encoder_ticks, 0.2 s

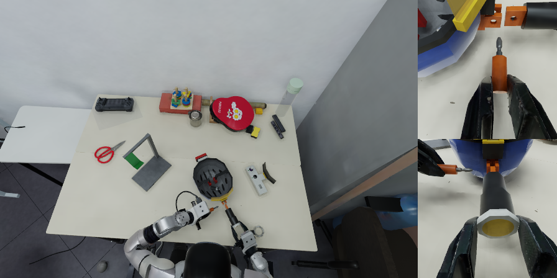R joints 36 -34 13 -39 15 2 10, 198 -109 60, 82 49 -28, 52 -86 1, 36. L joints -31 48 -29 -39 -58 63 0, 246 19 64, 38 -67 -63, -87 -50 1, 13. Camera 46 19 1061, 49 2 -87, 7 -100 2
2457,1664,2194,1607,2222,2066,2164,36,1696,2597,1722,1604,1388,2762,2043,13

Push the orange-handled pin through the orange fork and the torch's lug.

2457,1664,2194,1607,2222,2066,2164,24,1682,2588,1709,1624,1414,2747,2039,0
